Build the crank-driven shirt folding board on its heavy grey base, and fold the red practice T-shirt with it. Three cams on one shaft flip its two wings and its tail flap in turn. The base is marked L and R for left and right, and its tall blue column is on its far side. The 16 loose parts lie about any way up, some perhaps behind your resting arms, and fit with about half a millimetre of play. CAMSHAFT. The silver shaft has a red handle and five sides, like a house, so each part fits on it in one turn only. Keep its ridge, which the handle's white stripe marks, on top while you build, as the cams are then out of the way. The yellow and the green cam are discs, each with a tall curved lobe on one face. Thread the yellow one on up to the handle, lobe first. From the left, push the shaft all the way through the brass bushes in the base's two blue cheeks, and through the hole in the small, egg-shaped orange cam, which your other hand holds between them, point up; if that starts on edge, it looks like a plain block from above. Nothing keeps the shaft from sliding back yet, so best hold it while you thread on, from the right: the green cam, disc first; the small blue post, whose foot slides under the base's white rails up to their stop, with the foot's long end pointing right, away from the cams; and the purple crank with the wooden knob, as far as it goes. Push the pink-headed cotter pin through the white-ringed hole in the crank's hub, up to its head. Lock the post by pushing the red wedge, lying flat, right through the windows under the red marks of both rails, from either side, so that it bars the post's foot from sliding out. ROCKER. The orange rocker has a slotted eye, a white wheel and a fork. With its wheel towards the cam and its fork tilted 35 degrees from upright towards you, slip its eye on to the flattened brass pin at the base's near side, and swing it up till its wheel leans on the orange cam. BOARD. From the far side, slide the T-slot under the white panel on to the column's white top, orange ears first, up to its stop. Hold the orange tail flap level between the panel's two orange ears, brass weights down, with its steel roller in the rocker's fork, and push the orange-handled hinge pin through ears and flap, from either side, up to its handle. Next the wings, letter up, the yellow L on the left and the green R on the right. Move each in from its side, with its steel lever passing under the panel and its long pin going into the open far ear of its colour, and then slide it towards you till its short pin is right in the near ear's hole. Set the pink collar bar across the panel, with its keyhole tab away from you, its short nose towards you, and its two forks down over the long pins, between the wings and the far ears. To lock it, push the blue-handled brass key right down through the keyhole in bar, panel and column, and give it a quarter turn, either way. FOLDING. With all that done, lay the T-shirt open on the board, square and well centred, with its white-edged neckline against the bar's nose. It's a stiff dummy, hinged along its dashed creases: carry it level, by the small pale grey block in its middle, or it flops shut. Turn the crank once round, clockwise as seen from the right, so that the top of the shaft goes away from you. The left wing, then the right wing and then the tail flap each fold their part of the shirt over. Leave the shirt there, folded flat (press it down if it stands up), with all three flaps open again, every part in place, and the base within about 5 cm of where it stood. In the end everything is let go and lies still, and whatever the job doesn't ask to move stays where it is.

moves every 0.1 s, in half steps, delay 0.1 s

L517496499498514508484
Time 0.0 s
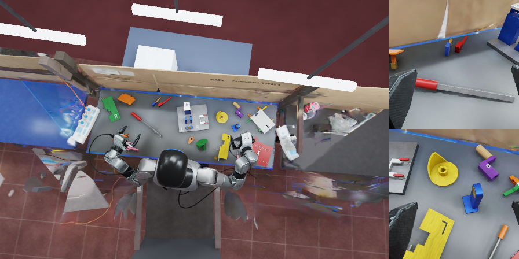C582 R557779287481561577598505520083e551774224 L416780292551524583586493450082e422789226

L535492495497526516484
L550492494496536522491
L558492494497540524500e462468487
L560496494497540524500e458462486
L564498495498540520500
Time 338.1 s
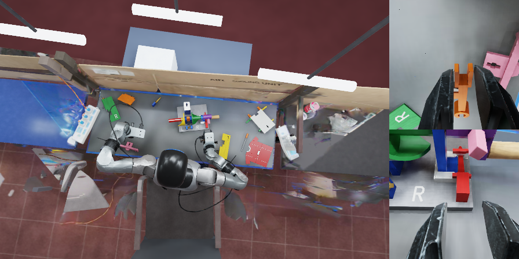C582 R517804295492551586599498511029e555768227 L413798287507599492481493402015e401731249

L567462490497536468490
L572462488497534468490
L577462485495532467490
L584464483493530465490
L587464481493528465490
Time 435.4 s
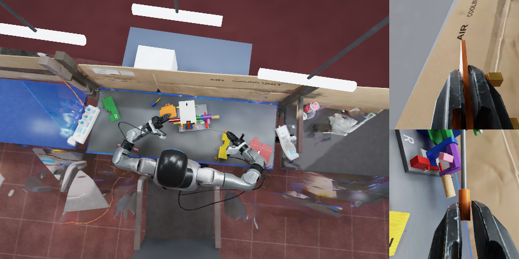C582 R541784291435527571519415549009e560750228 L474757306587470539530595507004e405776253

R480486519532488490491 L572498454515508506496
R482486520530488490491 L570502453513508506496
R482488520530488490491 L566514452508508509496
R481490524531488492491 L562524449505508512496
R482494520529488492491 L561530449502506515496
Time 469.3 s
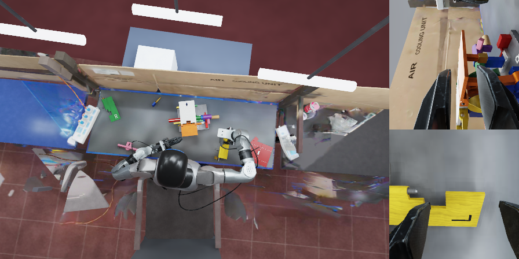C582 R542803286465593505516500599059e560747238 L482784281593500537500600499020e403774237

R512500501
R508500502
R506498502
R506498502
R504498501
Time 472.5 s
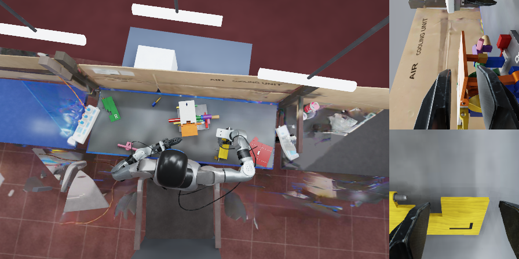C582 R541809286467594506518500598046e560751239 L482784281593500537500600500020e403774236

R498504499499500502460
R498504499499498502461
R498504499499498502461
R496504499500500500461
R496504499
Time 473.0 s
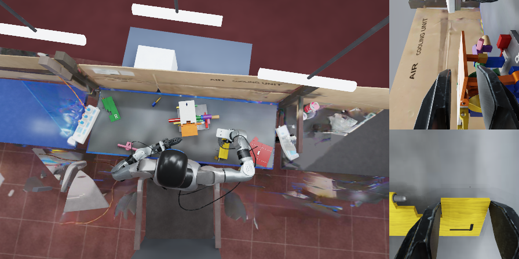C582 R541809286467594505517500598040e560751239 L482784281593500537500600500020e403774236

R498504499
R498504499
R498504499
R496504499
R496504499
R498504499
R498504499
R498504499
R498504499
R498504499
R498504499
R498492499
R500480500
R498462499
R496446501
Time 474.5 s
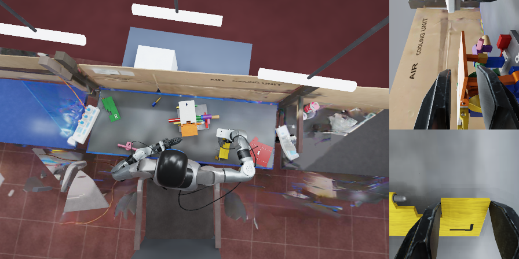C582 R542807286469595506518500598040e560750239 L482784281593500537500600500020e403774236

R493458502
R491478502
R493492502
R496492501
R496494501
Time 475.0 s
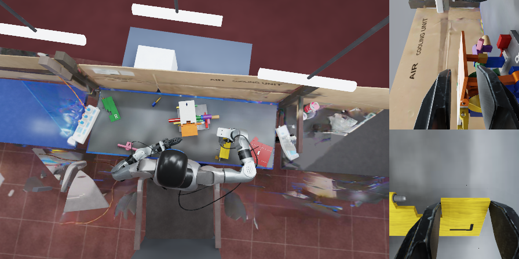C582 R542802286468595506518500598040e560747238 L482784281593500537500600500020e403774236

R498496501
hold
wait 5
R497484510509486496490
R494470519517474490490
R493460525525464486490
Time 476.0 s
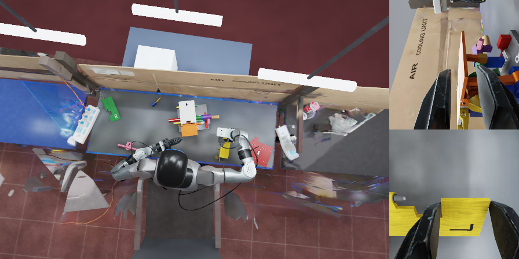C582 R541800288468594508512496599040e560746239 L482784281593500537500600500020e403774236

R491460524526462482490
R488460521526462482490
R486462521524462482490
R484462520524462482490
R482464520526462482490
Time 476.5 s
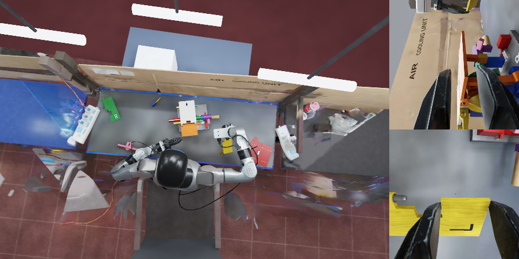C582 R537791293475595518483478596040e560743239 L482784281593500537500600500020e403774236

R480464517526462482490
R479464517525462484490
R476464518527462485490
R477466516527462485490
R475466516527462485490
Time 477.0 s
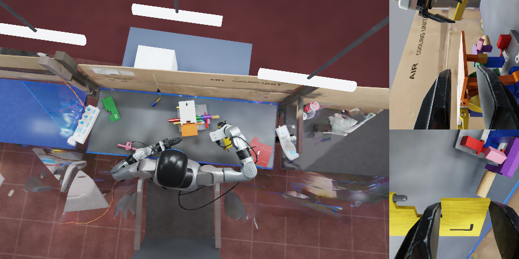C582 R532783296478593529455464582040e560742240 L482784281593500537500600500020e403774236

R473466515527462485490
R471466515527462485490
R467468513529462485490
R465468513529462487490
R464470510528464489490
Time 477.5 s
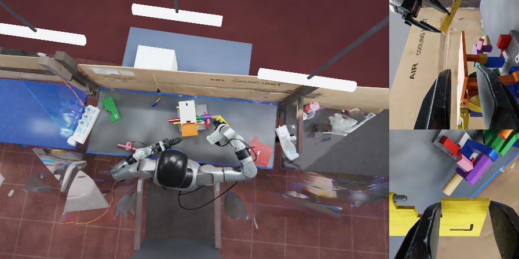C582 R526776299477588541431455557040e560741241 L482784281593500537500600500020e403774236

R461470512528462489490
R460472509530464490490 Le504506493
R458472509529462492490 Le506508493
R459472507529462492490
R456472508529462494490 L498502501
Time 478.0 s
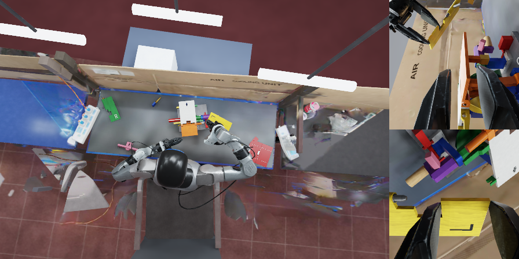C582 R517769301469579552416451525040e560742244 L482783281593499536501600500020e403774236

R457474506529464494490 L497502503
R457478504524466495490 L471500515
R462482502523470494490 L445496526502500499500
R466486501518474495490 L432494534
R467490499518474495490 L433476539496504493500
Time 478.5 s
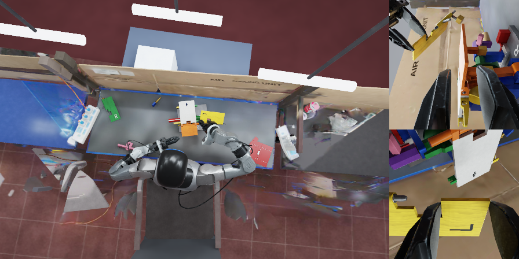C582 R508764302458571557412452494040e559744248 L475784283594499535500600500020e400768238

R465486500520472497490 L436460542489510488500
R467490499518476497490 L443454540487512488500
R467490499518476495490 L449442539491508489500
R465490498518474495490 L453434539495508494500
R466492496516474494490 L457428540499506498500
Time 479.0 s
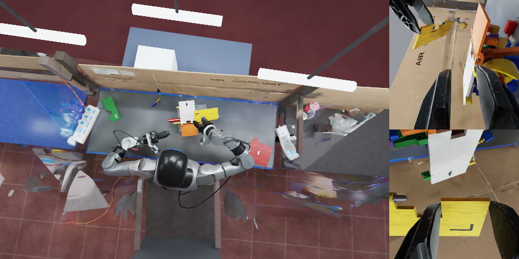C582 R500760301448564557415457471040e557746252 L464775289596498526504600492020e397756245

R460496493517470492490 L463424541508502509500
R456498494519468491490 L469418543517498520500
R470502496514476494490 L482436532518498516500
R471506494513476491490 L489436530526496518500
R465506492515472490490 L492444529528494525500
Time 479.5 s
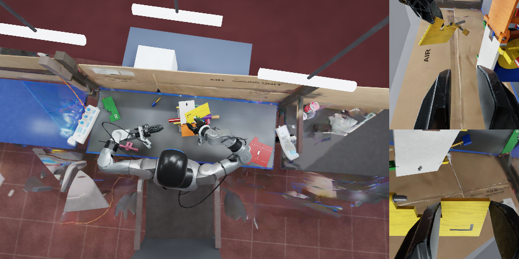C582 R492759300439559553421466449040e554748259 L459764294597508524492600497020e396746248

R454506487520464487490 L494444529531490530500
R458512486521464483490 L497448526531490530500
R461518483520464481490 L500454523531490530500
R462522479519464478490 L502460523530490532500
R467530478519464476490 L504464522530488532500
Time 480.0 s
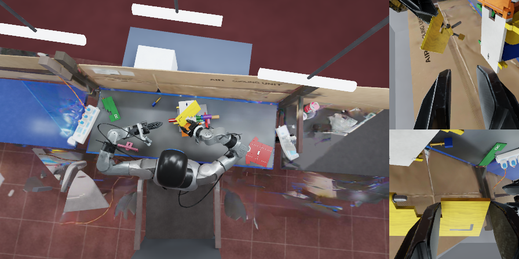C582 R483760296432559544437483424040e550749265 L459758297591527531467593514020e396745246

R469532477518464474490 L506468523529486531500
R484526485511478482490 L503472518522490519500
R491520489508486486490 L512482516512494508500
R494518492505488491490 L518488516508496502500
R493518490503488490490 L522492519506494500500
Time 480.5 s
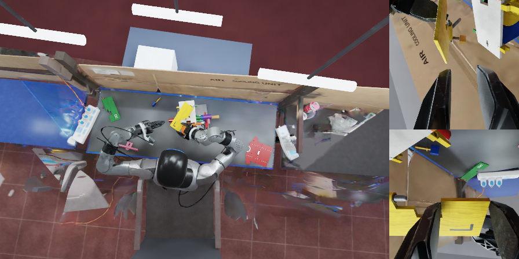C582 R479764292432563537450497413040e546750270 L462757299585537537453585523020e396744247

R492514491504490493490 L516494517506494500500
R493512494504492493490 L512492518506494500500
R493510496504492495490 L508492517506496500500
R495510496502494494490 L508490517506496500500
R495508496502494494490 L506490516506496500500
